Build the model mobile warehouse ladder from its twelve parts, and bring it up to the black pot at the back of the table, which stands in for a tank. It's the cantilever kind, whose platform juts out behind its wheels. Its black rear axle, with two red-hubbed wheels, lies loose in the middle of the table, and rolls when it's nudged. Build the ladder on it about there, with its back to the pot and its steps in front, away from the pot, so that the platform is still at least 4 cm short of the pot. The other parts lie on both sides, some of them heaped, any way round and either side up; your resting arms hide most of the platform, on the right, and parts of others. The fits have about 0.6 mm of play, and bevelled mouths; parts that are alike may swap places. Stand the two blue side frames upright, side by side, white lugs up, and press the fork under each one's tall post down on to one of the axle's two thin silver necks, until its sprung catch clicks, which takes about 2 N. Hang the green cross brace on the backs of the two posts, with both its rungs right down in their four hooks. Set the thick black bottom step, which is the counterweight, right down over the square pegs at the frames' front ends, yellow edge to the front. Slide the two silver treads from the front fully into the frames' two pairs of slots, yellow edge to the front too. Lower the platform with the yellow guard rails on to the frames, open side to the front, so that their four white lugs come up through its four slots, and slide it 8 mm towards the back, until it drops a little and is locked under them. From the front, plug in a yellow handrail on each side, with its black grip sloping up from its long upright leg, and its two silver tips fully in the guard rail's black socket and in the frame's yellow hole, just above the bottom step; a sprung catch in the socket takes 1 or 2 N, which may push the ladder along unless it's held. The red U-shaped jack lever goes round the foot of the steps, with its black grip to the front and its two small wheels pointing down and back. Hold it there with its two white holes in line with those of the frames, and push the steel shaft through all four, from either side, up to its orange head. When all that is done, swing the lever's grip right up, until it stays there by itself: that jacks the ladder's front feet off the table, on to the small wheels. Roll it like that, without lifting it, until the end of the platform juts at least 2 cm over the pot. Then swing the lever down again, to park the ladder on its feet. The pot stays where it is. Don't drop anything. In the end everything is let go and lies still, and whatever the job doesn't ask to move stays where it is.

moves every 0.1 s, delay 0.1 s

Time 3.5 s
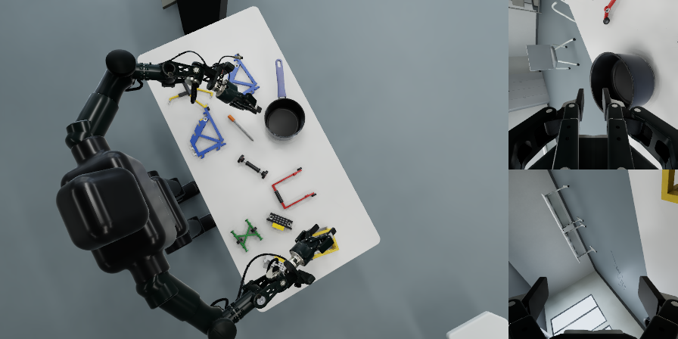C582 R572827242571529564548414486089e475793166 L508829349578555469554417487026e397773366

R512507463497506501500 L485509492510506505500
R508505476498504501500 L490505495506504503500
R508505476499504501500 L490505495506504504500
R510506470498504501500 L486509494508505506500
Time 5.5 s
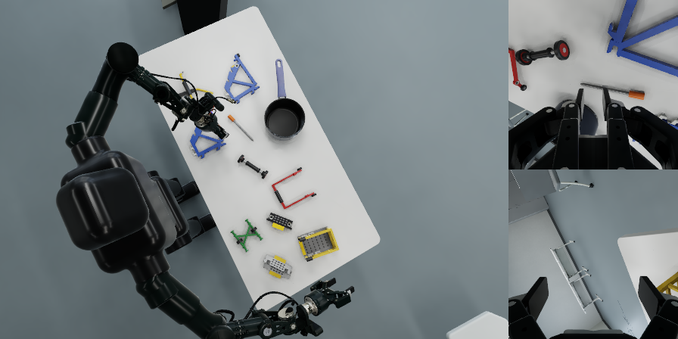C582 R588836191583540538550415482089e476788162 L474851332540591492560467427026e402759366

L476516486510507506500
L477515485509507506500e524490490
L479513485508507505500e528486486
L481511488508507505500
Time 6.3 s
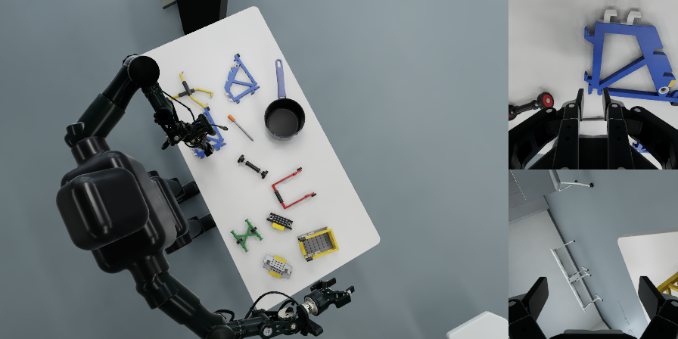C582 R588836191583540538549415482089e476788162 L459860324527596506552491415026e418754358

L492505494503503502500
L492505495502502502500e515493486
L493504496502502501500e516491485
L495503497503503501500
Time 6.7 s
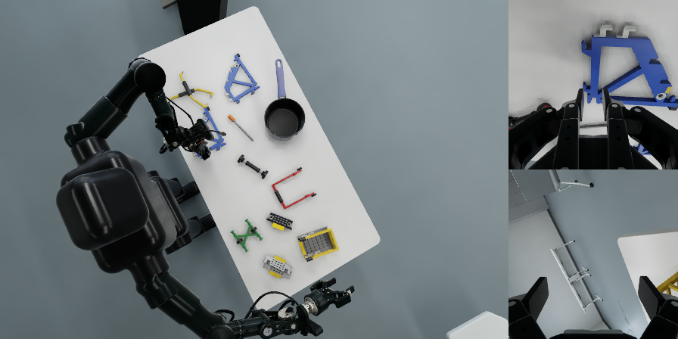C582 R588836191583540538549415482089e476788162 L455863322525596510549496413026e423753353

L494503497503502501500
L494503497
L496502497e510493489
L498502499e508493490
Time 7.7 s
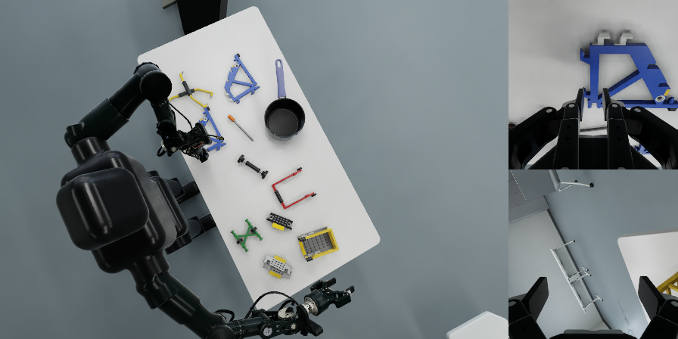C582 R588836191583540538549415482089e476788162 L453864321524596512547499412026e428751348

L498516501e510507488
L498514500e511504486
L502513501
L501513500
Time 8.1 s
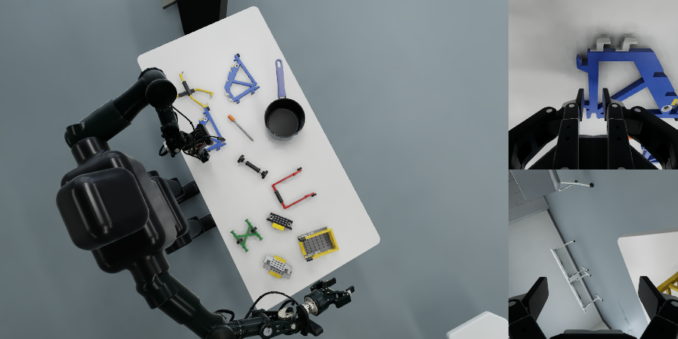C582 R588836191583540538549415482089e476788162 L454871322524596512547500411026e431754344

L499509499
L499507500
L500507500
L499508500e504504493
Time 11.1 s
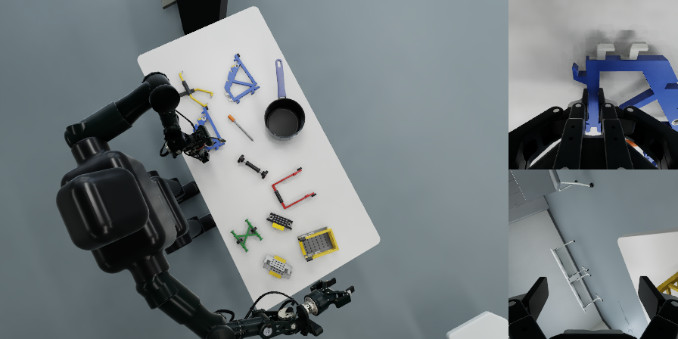C582 R588836191583540538549415482089e476788162 L453874321523597512546500411014e433756342

L506467497495495500490
L512470496491492499490
L516474496488489499490e485475511
L518476495487487500490e485479510
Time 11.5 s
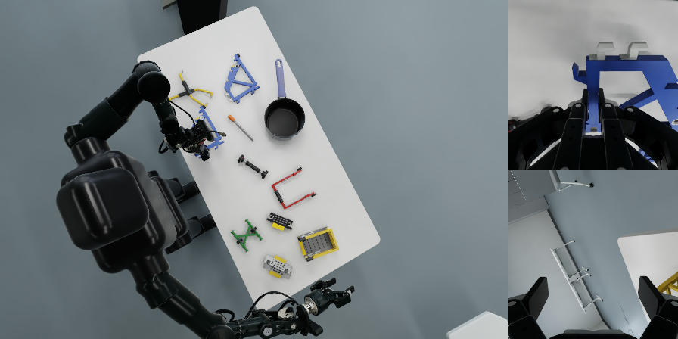C582 R588836191583540538549415482089e476788162 L454862320521598507551495414014e429745346

L521478496487487499490
L521479495486487499490
L520481496486486500490
L520482495486486499490
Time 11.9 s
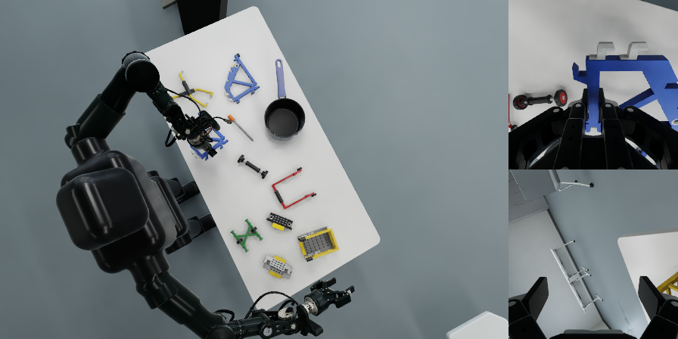C582 R588836191583540538549415482089e476788162 L461853316520597489568478430014e422739351

L519484494485487499490
L518485495485487500490
L519486496486486500490e492501506
L518486495486486500490e494502505
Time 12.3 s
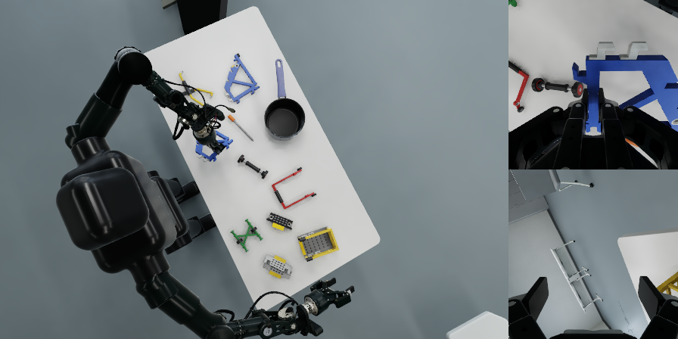C582 R588836191583540538549415482089e476788162 L469846313524593472579465450014e417740356

L518488495486487500490
L518489494485487500490
L518490494485487500490
L517490495486487500490
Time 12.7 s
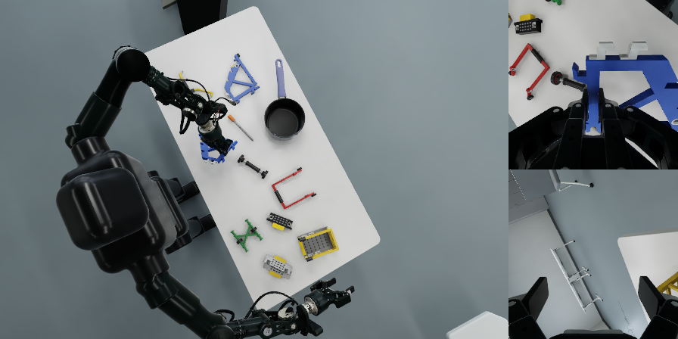C582 R588836191583540538549415482089e476788162 L476842310529586458587458474014e415742358

L517491495486487501490
L517493494485487501490
L517495494485487500490
L517495494485487500490
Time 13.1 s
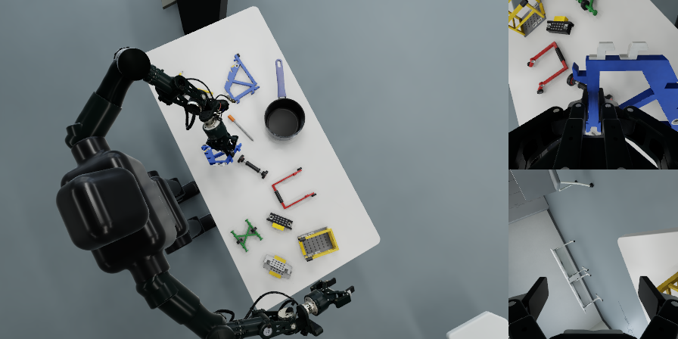C582 R588836191583540538549415482089e476788162 L483838308537576447590456500014e414747360

L517496495486487501490
L517497494486487501490
L516498492485488500490
L516499492485488500490
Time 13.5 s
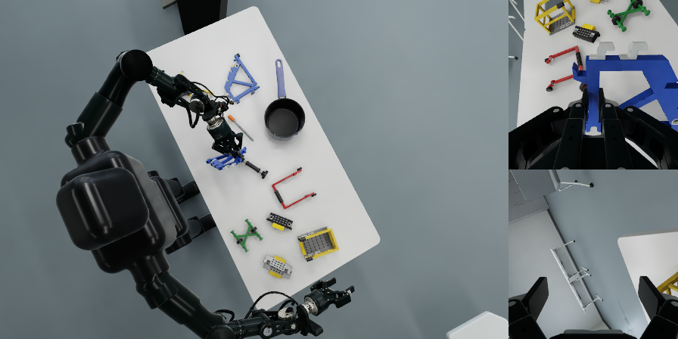C582 R588836191583540538549415482089e476788162 L490836306548565441588459526014e413754361

L516500493485487501490
L516500493485487501490
L516502493485488501490
L516503492485488501490
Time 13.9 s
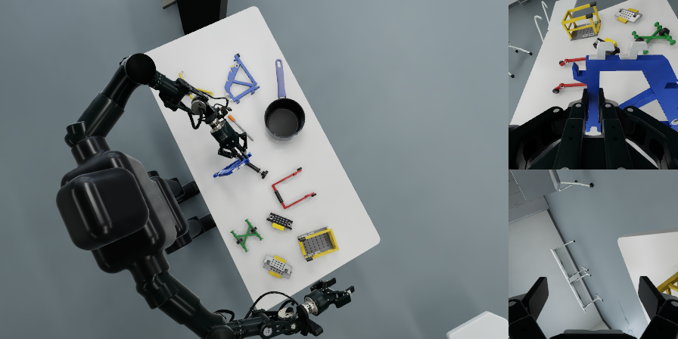C582 R588836191583540538549415482089e476788162 L496836303557554438582467547014e413760361

L516504492485487501490
L516504492485487500490
L516506492485488500490
L516507492485488501490
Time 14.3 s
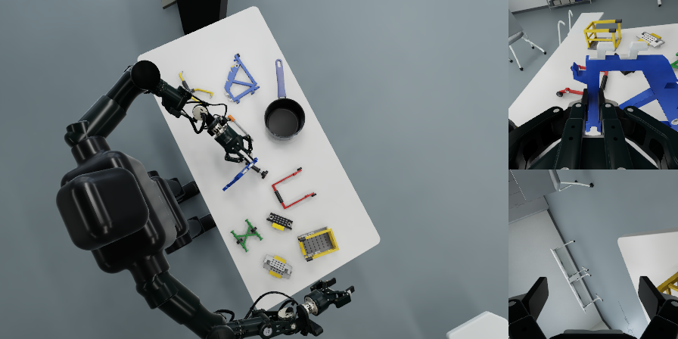C582 R588836191583540538549415482089e476788162 L503837301568541440571479567014e413770359

L515508492486488501490
L514509492486489501490
L510513494490492501490
L506514496494495500490
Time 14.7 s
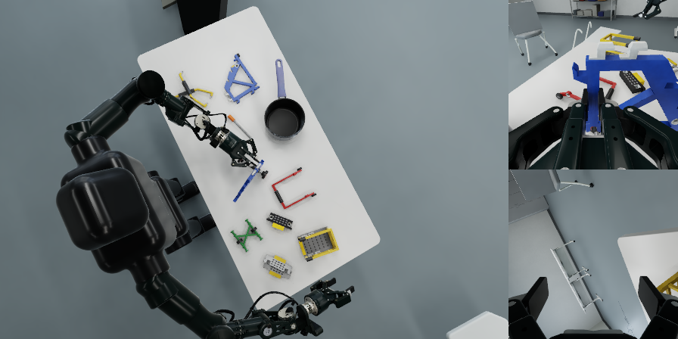C582 R588836191583540538549415482089e476788162 L510841299578531445559495581014e414780354

L504510497496497500490
L502508498
L501506499
L500506499
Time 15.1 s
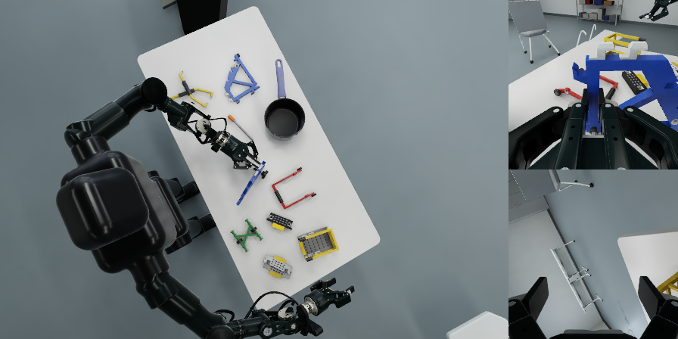C582 R588836191583540538549415482089e476788162 L512846298580528447555500584014e415786351

L500506499
L500507499
L500507499
L500505498
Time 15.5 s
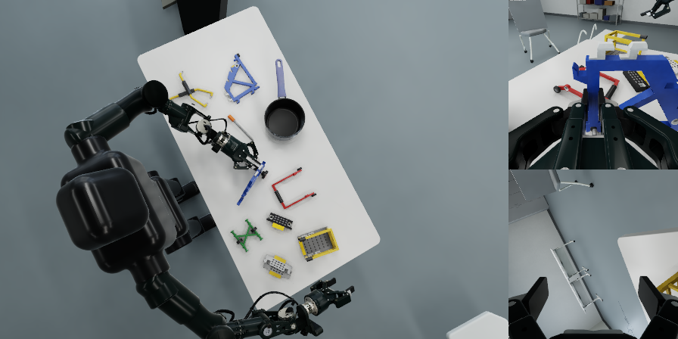C582 R588836191583540538549415482089e476788162 L512849298581528448555500584014e415788349

L500502499
hold
hold
hold
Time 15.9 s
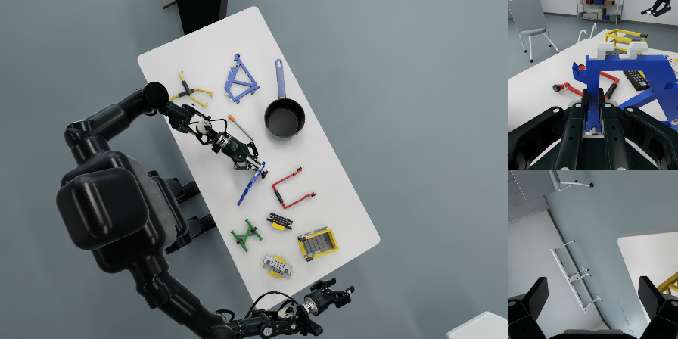C582 R588836191583540538549415482089e476788162 L512850298580528447555500584014e415789348

hold
L500502498
L500506498
L500509498
L499510499
L499506499
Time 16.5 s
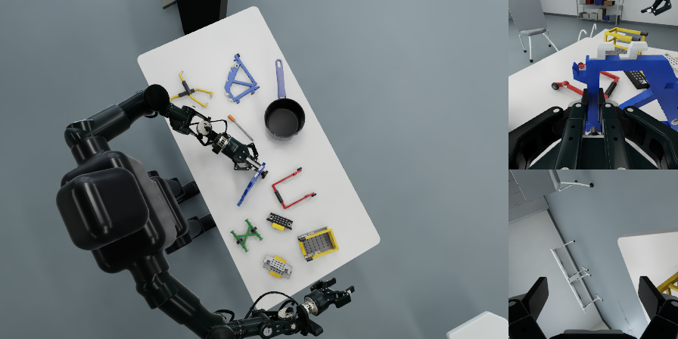C582 R588836191583540538549415482089e476788162 L512852298581527447555500584014e416791346

L500505500
L500506500
L500506500
L500506499
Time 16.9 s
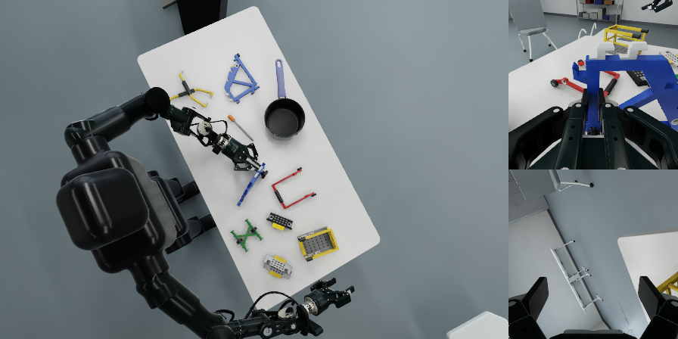C582 R588836191583540538549415482089e476788162 L512855298580527447555500584014e416792345

L500508500
L500506500
L500503500
hold
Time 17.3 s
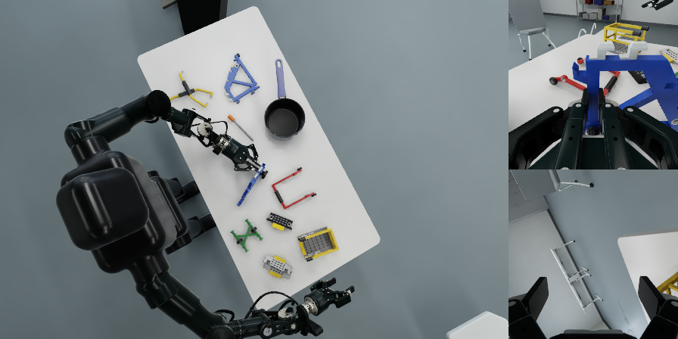C582 R588836191583540538549415482089e476788162 L512857298580527447555500584014e416794343

hold
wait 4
L499501500500500500514
L499501500500500500509
L500501500500500500506
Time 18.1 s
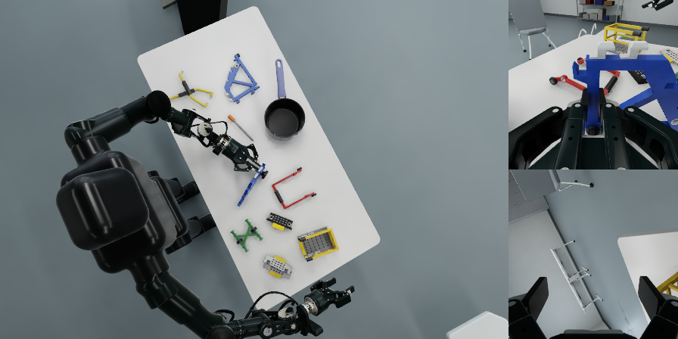C582 R588836191583540538549415482089e476788162 L512857298581527447555500584019e416794343

hold
hold
hold
L494492504
L488486508
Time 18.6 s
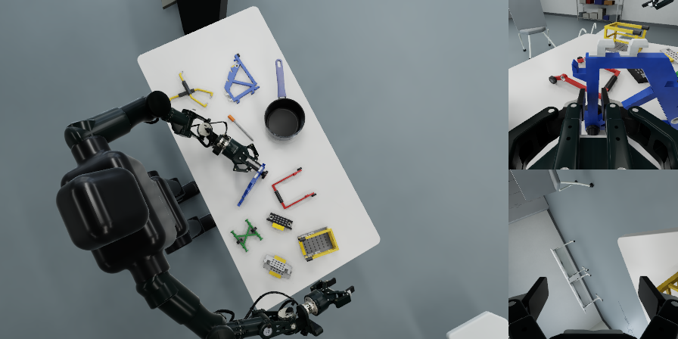C582 R588836191583540538549415482089e476788162 L511857297580527447555500584023e415794344

L482483516
L479481518502500500500
L480487519506503500500
L481492518509506500500
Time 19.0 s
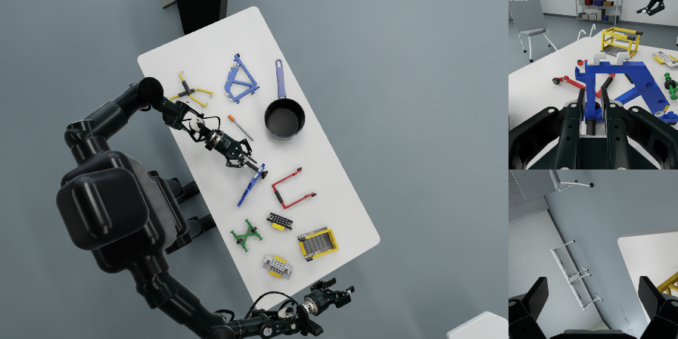C582 R588836191583540538549415482089e476788162 L504850301580528447556499583023e410787353

L484499519513508500500
L485502519516509500500
L487503520517510500500
L489502520517510499500
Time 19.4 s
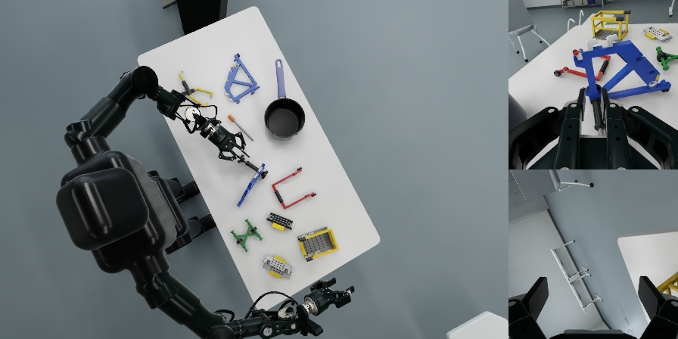C582 R588836191583540538549415482089e476788162 L496851308573539443566484573023e408779359

L490502520517510499500
L490503520516510500500
L491503521516510500500
L492503521517510500500
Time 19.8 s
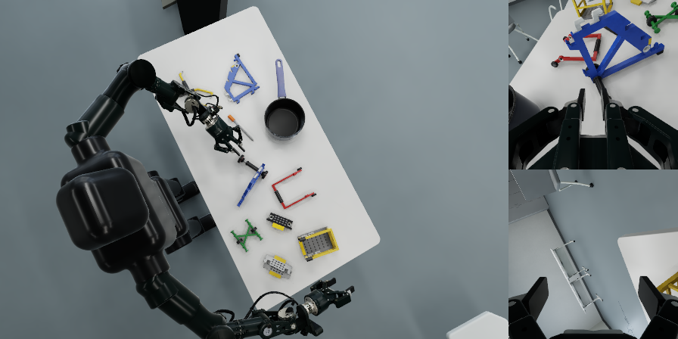C582 R588836191583540538549415482089e476788162 L491852315564552443576468557023e408771361

L492503522517510500500
L493502521516510499500
L494503522516510499500
L494503522516510500500
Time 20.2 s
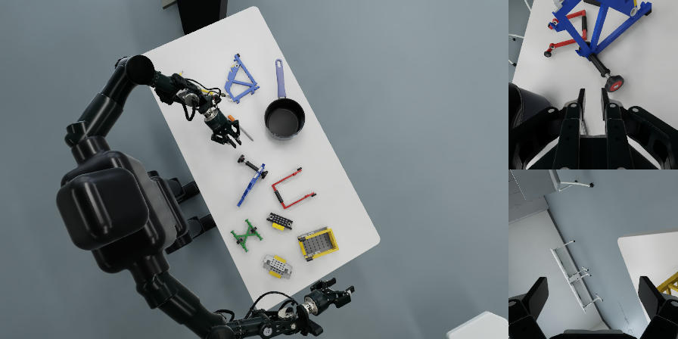C582 R588836191583540538549415482089e476788162 L488854322557564448582458538023e409765362

L495502523517510500500
L496502523517510499500
L496502522516510499500e500491501
L497503523516510500500e501492500
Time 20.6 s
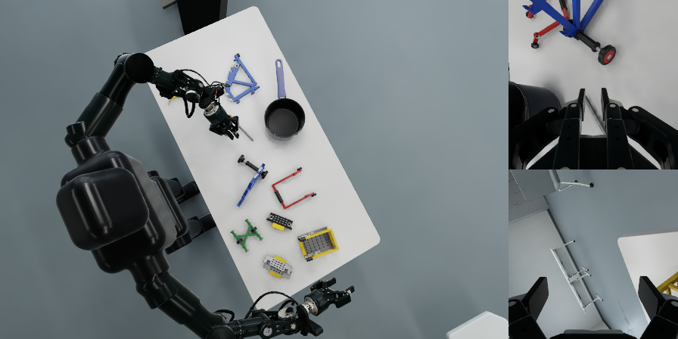C582 R588836191583540538549415482089e476788162 L485856330549575456586452514023e411760362

L498502523516510500500
L499502524517510499500
L499503523516510500500
L500503522516510500500
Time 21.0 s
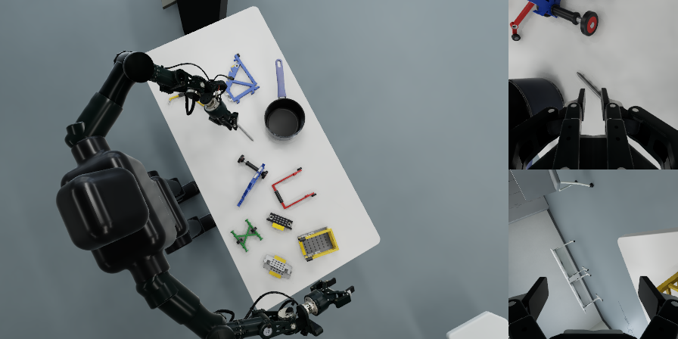C582 R588836191583540538549415482089e476788162 L483858340543585469587451489023e412756362

L501503524516511500500
L502502523516511499500
L503503524516510499500
L503503523516510500500
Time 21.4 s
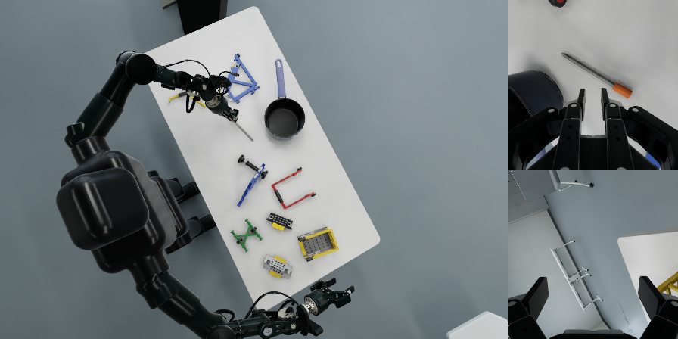C582 R588836191583540538549415482089e476788162 L483860351539591485582458462023e415754360

L504503524516511500500
L504502524516511499500
L505503525516510499500
L505503525516510500500
